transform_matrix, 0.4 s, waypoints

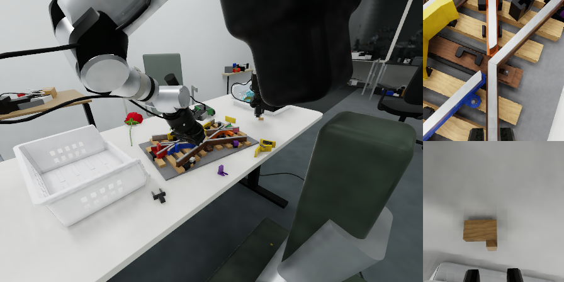R 283 -466 51, 21 -35 -91, 86 51 0, 25. L 236 77 71, 11 -49 -86, -97 -22 1, 14. Camera -295 509 447, 62 -62 -48, -70 -71 0
right matrix: -0.469 0.859 0.208 0.283 0.785 0.513 -0.349 -0.466 -0.406 -0.001 -0.914 0.051; gripper: 0.025
left matrix: 0.196 -0.975 0.108 0.236 -0.841 -0.224 -0.493 0.077 0.504 0.005 -0.863 0.071; gripper: 0.014

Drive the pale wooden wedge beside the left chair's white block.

right matrix: -0.468 0.859 0.205 0.290 0.785 0.511 -0.349 -0.479 -0.405 -0.003 -0.914 0.017
left matrix: 0.197 -0.974 0.109 0.236 -0.841 -0.224 -0.492 0.077 0.504 0.005 -0.864 0.071
